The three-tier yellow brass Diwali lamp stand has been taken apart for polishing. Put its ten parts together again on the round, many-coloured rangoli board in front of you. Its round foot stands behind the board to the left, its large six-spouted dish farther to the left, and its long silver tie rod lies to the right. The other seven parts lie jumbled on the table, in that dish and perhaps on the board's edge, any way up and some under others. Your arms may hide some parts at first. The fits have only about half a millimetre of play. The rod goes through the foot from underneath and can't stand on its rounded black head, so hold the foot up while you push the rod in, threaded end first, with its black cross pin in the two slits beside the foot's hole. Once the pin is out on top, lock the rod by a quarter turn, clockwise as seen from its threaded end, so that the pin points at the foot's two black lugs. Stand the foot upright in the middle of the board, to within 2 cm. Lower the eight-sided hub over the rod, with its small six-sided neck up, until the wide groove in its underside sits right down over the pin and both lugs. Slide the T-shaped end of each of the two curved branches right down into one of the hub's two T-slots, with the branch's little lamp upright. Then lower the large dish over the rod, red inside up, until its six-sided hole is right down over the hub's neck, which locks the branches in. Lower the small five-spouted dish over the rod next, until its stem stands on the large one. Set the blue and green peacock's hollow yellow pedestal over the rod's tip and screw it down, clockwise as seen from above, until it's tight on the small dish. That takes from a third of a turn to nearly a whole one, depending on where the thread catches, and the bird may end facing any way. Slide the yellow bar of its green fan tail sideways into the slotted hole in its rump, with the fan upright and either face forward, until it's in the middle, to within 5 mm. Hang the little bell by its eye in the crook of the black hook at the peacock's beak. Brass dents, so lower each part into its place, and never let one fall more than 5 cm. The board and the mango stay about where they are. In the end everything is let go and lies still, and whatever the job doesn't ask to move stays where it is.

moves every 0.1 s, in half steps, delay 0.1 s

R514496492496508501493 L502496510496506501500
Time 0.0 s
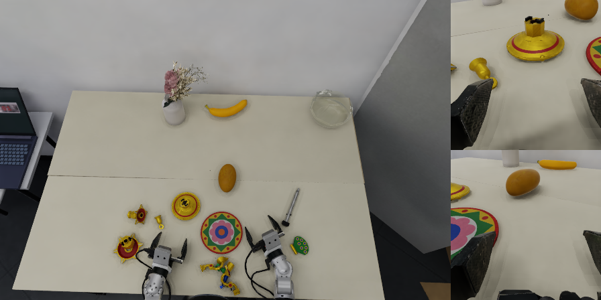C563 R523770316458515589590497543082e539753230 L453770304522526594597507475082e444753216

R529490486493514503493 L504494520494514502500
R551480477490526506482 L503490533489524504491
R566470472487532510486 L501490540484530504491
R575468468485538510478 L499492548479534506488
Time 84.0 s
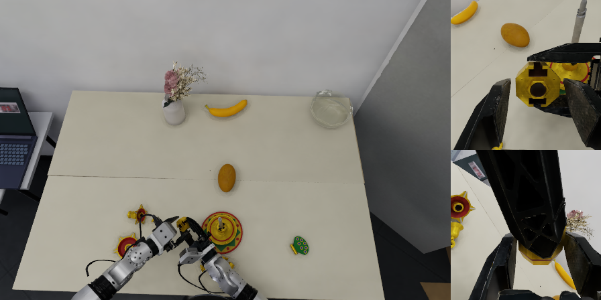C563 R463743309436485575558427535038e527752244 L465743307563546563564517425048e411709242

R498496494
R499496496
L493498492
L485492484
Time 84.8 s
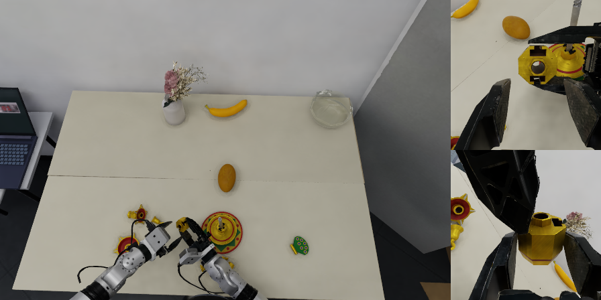C563 R463743308435484574559427535038e527752244 L460741302561548563564518425048e411700237

R509488501494496502490 L492480484
R516474502487492505490 L497492493
R530452505477488511490
R540438508470484516490 L497504499
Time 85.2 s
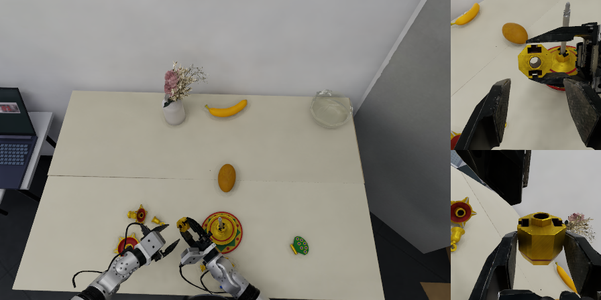C563 R464740308433486572558429540038e529752244 L459737299563546563563517424048e413692235

R546430508464480518490 L496504500
R548428507462478519490 L496506500
R532448505475484514490 L496506500
R534464504473484513490 L496502500
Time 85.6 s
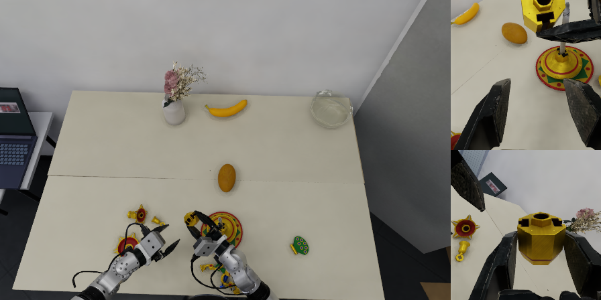C563 R471728309426492567559444559038e532751246 L459737299563546563563517424048e413692235

R539472506469482514490
R548476507464478517490
R547490505462476519490
R547510505462476519490
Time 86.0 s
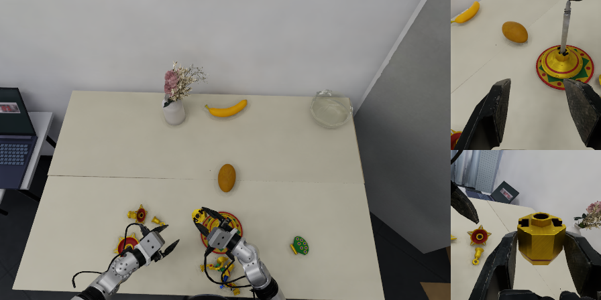C563 R478723309419497559555462574038e534749249 L458738299563546563563516424048e414692235

R543522506464478518490
R533522508473486513490
R528520506477488511490
R526518505480488510490
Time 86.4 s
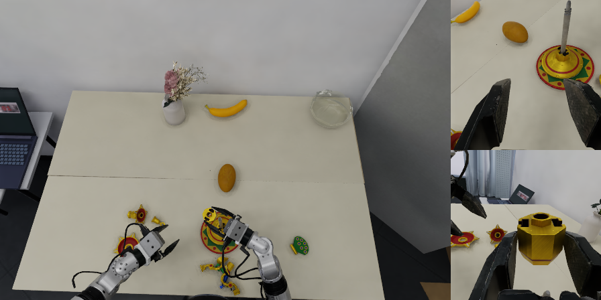C563 R484726310413499550549481585038e537748250 L458738299563546563564516425048e414692235

R524518506480490510490
R519514505484492508490
R516508502488492507490
R516508502490494506490
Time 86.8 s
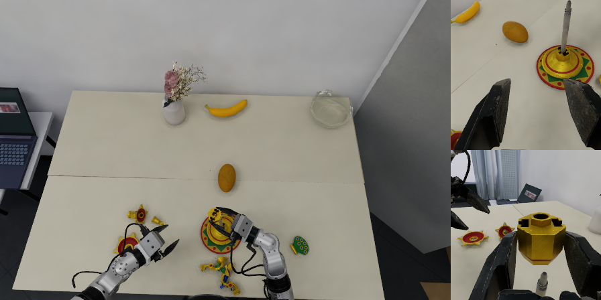C563 R487729310411500545545492589038e538748250 L458738299563546563564516425048e414692235

R516508502490492506490
R517508504490492506490
R515506505491494506490
R508498503496498506490
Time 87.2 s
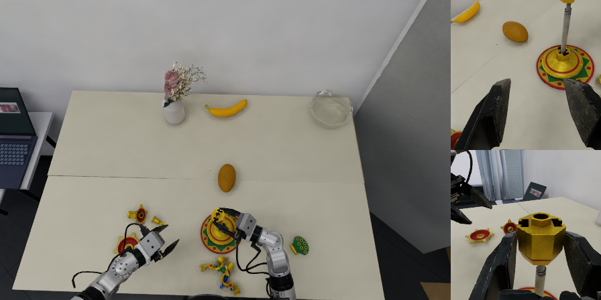C563 R490731310409500542542498591038e539748250 L458738299563546563564516425048e414692235

R505494502
R503494503
R503494501
R503494501
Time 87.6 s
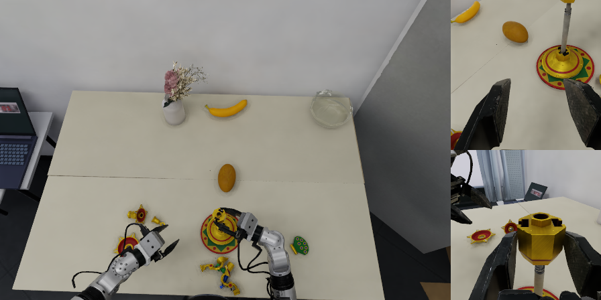C563 R490732310409500542542499591038e539748250 L458738299563546563564516425048e414692235

R503496501
hold
hold
hold
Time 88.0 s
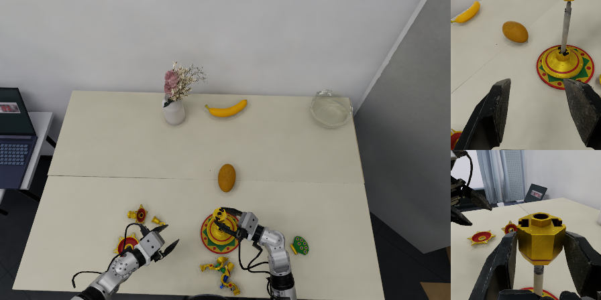C563 R490731311409499542542500591038e539748250 L458738299563546563564516425048e414692235

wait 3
R498508501
R499518503499504498490
R499528503
R496540501
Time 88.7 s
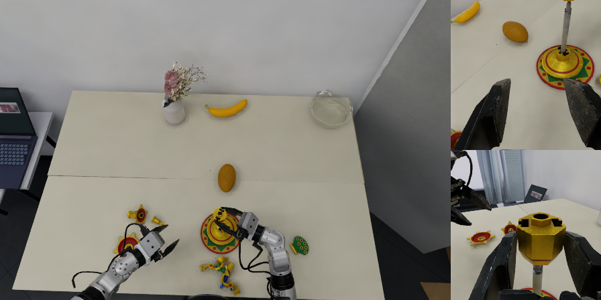C563 R491732311409498542542500591038e539748250 L458738299563546563564516425048e414692235

R498542501
R497542499
R497540497
R497540497
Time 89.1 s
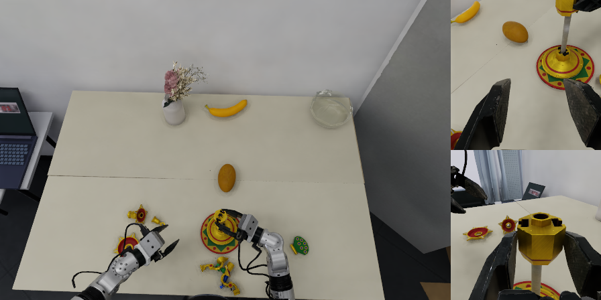C563 R491737311410497543543499590038e538749248 L458738299563546563564516425048e414692235

R499550498
R499560498491502495490
R501570497489502494490
R501578497486502491490
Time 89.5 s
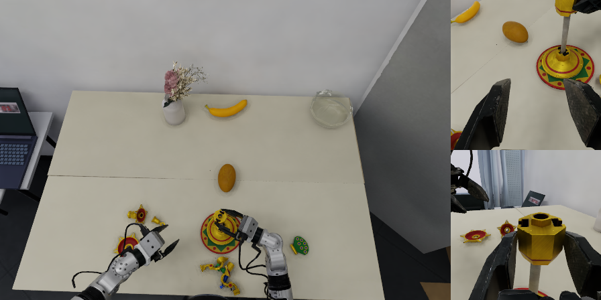C563 R490737311410490542542493590038e537750247 L458738299563546563564516425048e414692235

R501588497480502488490
R501600497475502486490
R501610497471504486490
R503618497467504483490
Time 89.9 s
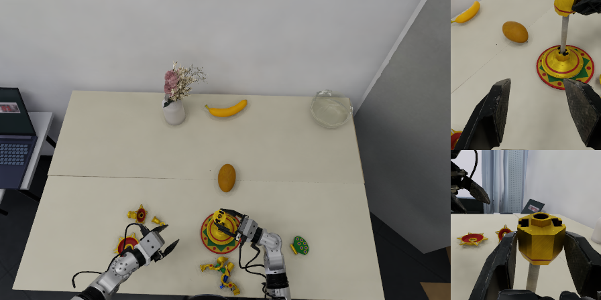C563 R490736311410483540542487590038e536750247 L458738299563546563564516425048e414692235

R505630496464504480490
R507640495461504479490
R509640494457504478490
R510612492466506484490
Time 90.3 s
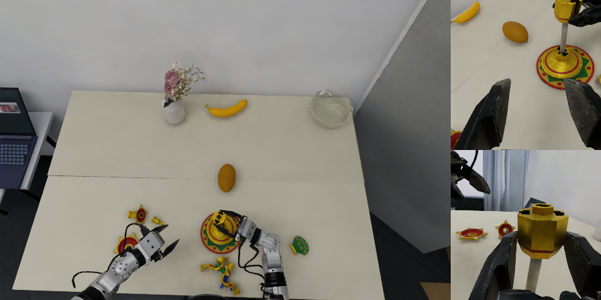C563 R489741311409484539541487590038e535750248 L458738299563546563564516425048e414692235

R500500500500500500490
R500500500500500500490
R503500497493502498490
R505502496
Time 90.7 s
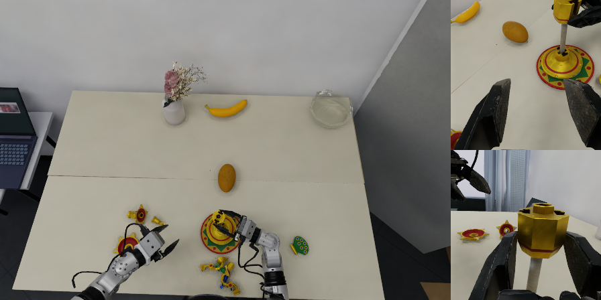C563 R489741312409484539541488591038e535750248 L458738299563546563564516425048e414692235

R499504498
R499502496
hold
hold
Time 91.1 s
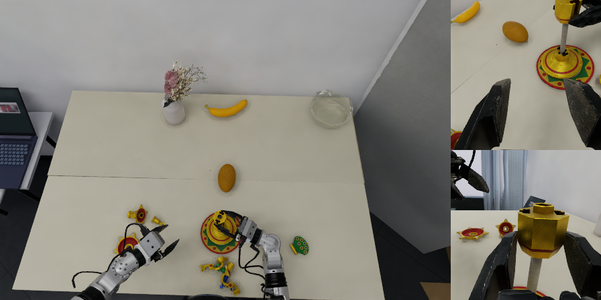C563 R490742311409485540542489590038e535750247 L458738299563546563564516425048e414692235

hold
hold
hold
hold
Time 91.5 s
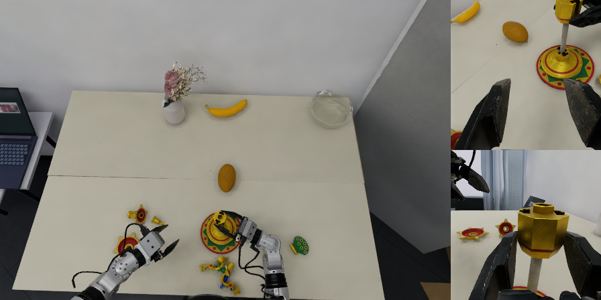C563 R490742311410485540542489590038e535750247 L458738299563546563564516425048e414692235

hold
R498500501498500501490
hold
R500500500496502501490
hold
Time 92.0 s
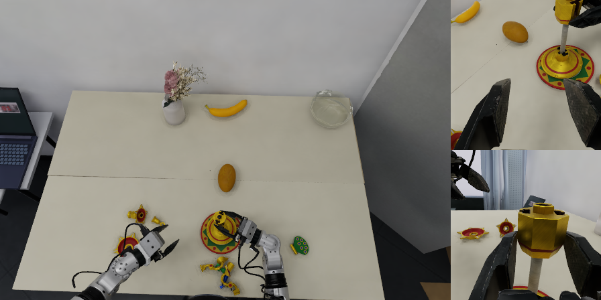C563 R490742311410486540542490590038e535750247 L458738299563546563564516425048e414692235

R499496498497504503490
R499496498495504504490
R499496498495502504490
R498504501
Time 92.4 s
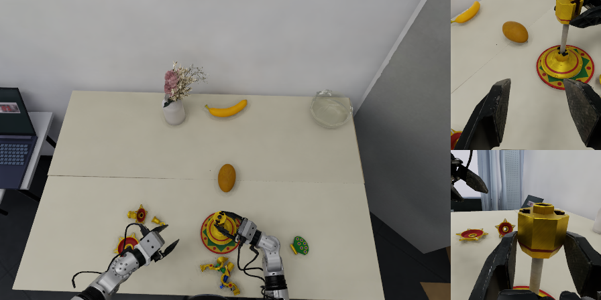C563 R490742311411486543544492590038e535751246 L458738299563546563564516425048e414692235

R498514501
R500520500
R500522500
R500524500
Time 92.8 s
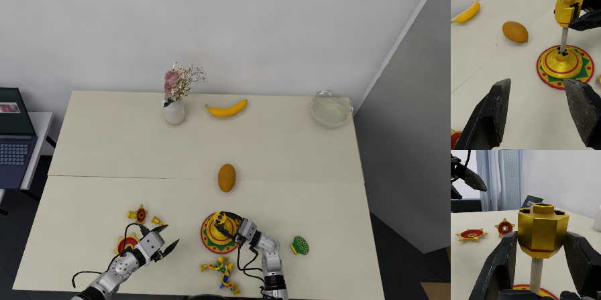C563 R490744311411485543544493589038e535751246 L458738299563546563564516425048e414692235

R498526501
R498526501
R498524501
R498522501
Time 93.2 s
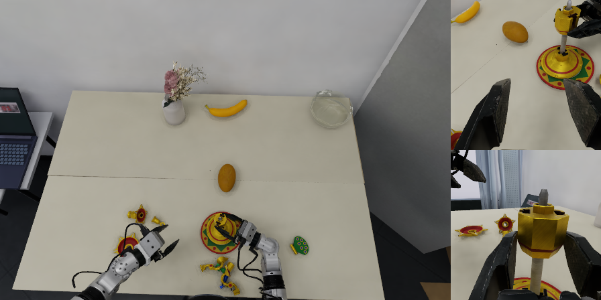C563 R490748311411485543544494589038e534751246 L458738299563546563564516425048e414692235

R498522501
R498522501
R500522500
R500522500
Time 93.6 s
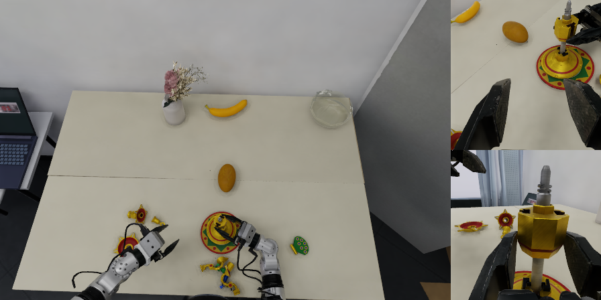C563 R490752311411485543544494590038e533751246 L458738299563546563564516425048e414692235

R500524500
R499524503
R499524503
R498524501
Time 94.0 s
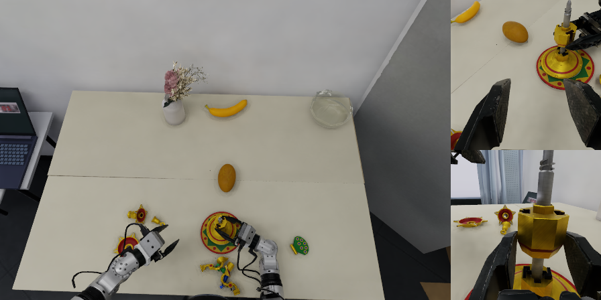C563 R490756311411485543544494589038e532751248 L458738299563546563564516425048e414692235

R500526500
R500526500
R498524501
R497516499
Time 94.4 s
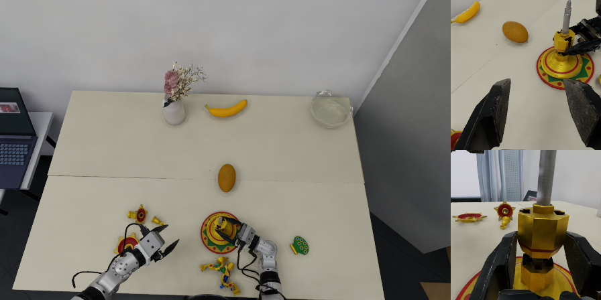C563 R490759311411485543544493590038e531750250 L458738299563546563564516425048e414692235

R499516498
R497516499
R498512501
R499512498
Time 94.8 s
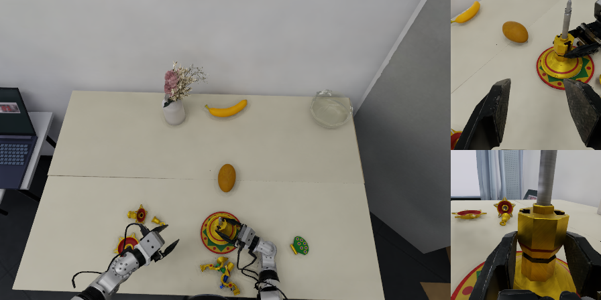C563 R490762311411485543544493589038e530749252 L458738299563546563564516425048e414692235

R499516498
R497516499
R497516499494502500490
R499514496493502498490
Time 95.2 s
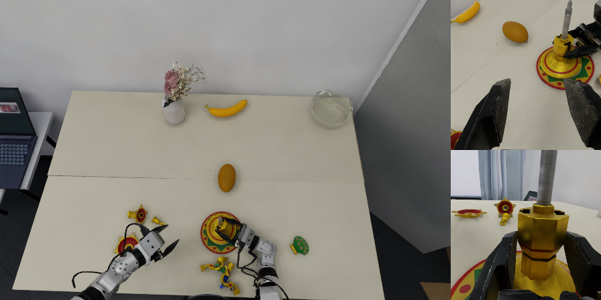C563 R490762311411484542544491590038e529747255 L458738299563546563564516425048e414692235

R499508496
R499508496
R499508496
R499508496
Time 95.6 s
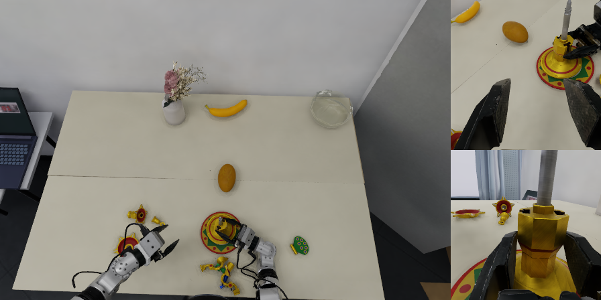C563 R490763311411484544545493589038e529748254 L458738299563546563564516425048e414692235

R499508498
R499506498
R499506498
R499506498
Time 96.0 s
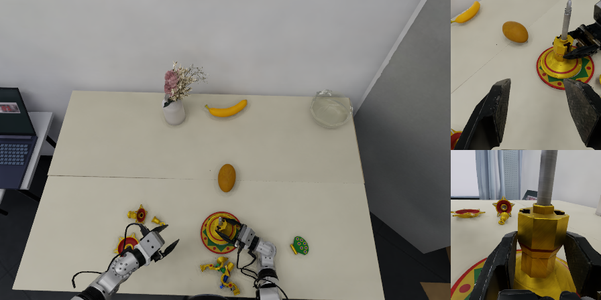C563 R490763311411484543545492589038e529748254 L458738299563546563564516425048e414692235

R499506498
R499504498
R499504498
R499504498
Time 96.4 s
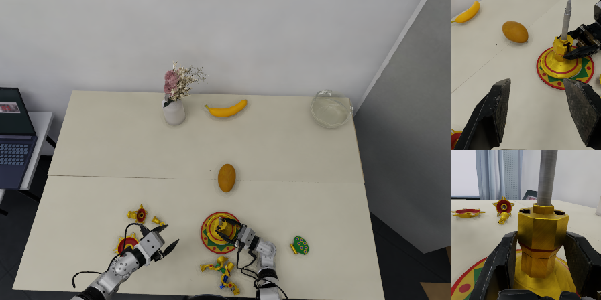C563 R490763311411484543545492589038e529748254 L458738299563546563564516425048e414692235

R499504498
R499504498
R499504498
R499504498
R499504498498498501515
R499504498498498501515
R501504497498500501512
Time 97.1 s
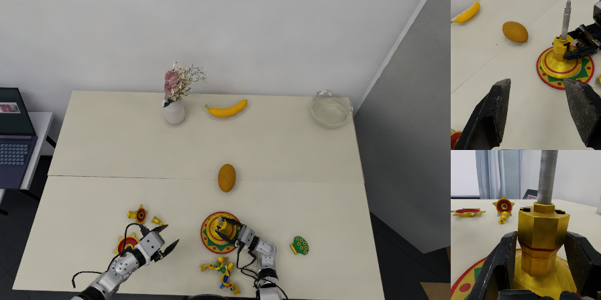C563 R489763311411486543544493590044e529748254 L458738299563546563564516425048e414692235

R503496501
R503496501
hold
hold
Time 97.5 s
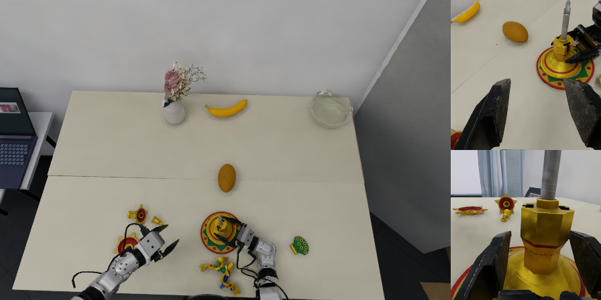C563 R489764311410486542543493590051e529747254 L458738299563546563564516425048e414692235

R515500494 L507504495500506506500
R527500487 L512508491503512512500
R543486479497502499500 L522512485504522520500
R500500500500500500500 L500500500500500500500
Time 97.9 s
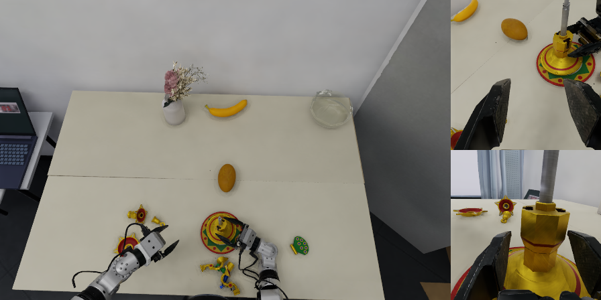C563 R491763310411485543544493590051e530748253 L459739298562549561561519423048e414692235

R500500500500500500500 L500500500500500500500
R488500509
R506506500
R499512503
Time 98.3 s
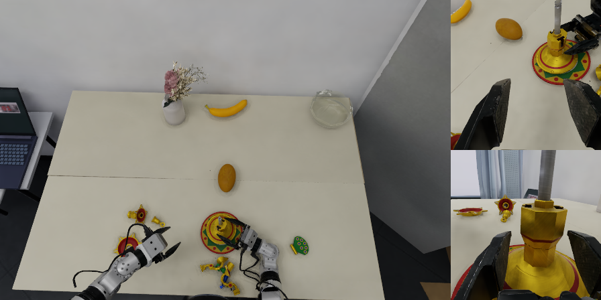C563 R492763310411485543544494589051e531749252 L460739297563549559559519421048e413692235

R499512503
R501510502e497496508
R499510503
R501508502e497496508
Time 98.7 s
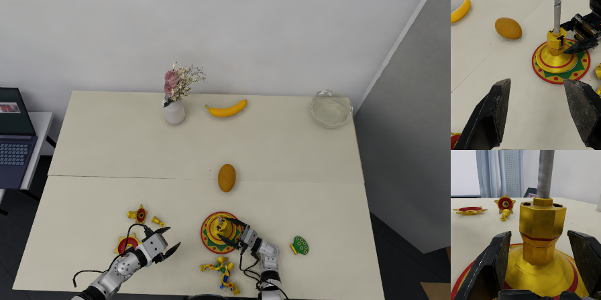C563 R492764310411486543544494590051e531748252 L460739297563550559558519421048e413693235

R499504503e497496508
R501508504
R497506499
R502506499
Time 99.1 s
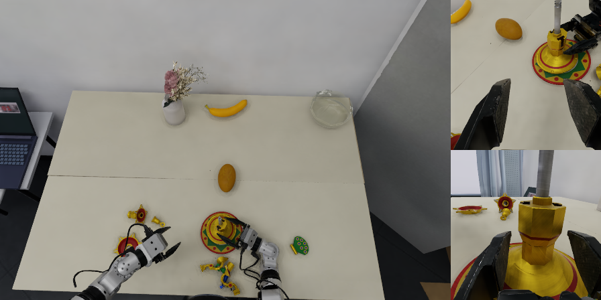C563 R492764311411487543544493590051e531748253 L460739297563549559558520421048e413693235

R502506499
R500504500
R501506497
R502506499
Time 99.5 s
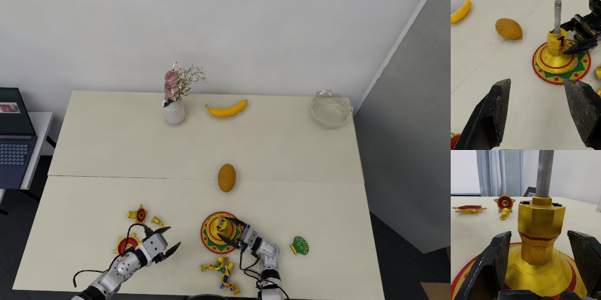C563 R492764311411487543544492590051e531748253 L460739297563549559558520421048e413693235

R503506497497502497500 L507504495502506506509
R507506495493502494500 L512508491503512512509
R505504491492500490500 L519512484504522520505
R505500496493500488500 L526516479506528526500
